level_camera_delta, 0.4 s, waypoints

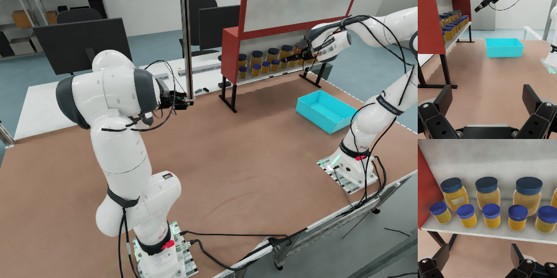R 490 572 1316, -55 57 61, 80 14 59, 88. L -92 608 937, 87 19 45, 46 0 -89, 88. Camera 950, 0 69 73, 100 -1 0

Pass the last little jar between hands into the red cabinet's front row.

R616435447503522488499 L500500500500500500499
